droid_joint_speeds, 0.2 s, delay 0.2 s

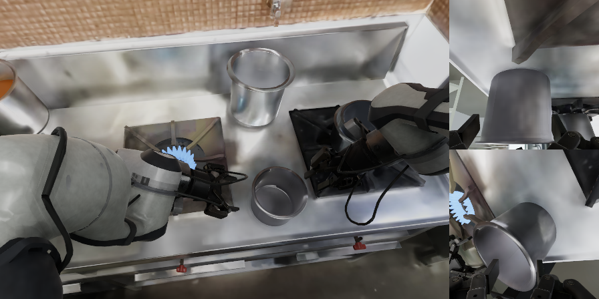R joints 11 -2 -22 -142 41 119 -15, 428 -253 170, -6 60 -80, -43 -73 -53, 51. L joints -26 15 2 -137 -91 132 -35, 426 -41 108, 1 -80 -60, 100 0 1, 88. Camera 124 10 855, 52 -3 -85, -6 -100 0

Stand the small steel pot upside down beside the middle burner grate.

[-0.16, 0.58, -0.07, 0.17, 0.40, -0.34, 0.94, 0.01, 0.01, 0.00, 0.00, -0.02, -0.05, -0.01, 0.03, 0.00]
